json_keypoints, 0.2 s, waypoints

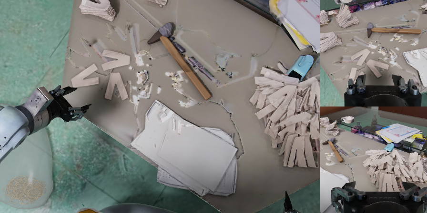R 298 -340 240, 78 20 -59, 27 -96 2, 103. L 403 306 188, 57 -28 -77, -53 -84 -9, 62. Camera 120 0 1303, 27 7 -96, 26 -97 0
{"right": {"points": [203.9, -364.3, 310.5, 281.4, -280.5, 238.6, 314.5, -399.3, 241.7]}, "left": {"points": [334.5, 339.6, 280.9, 381.2, 272.0, 184.3, 424.7, 340.9, 191.9]}}

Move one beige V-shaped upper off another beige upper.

{"left": {"points": [375.0, 335.7, 269.3, 410.8, 271.9, 166.1, 459.2, 335.2, 174.9]}}
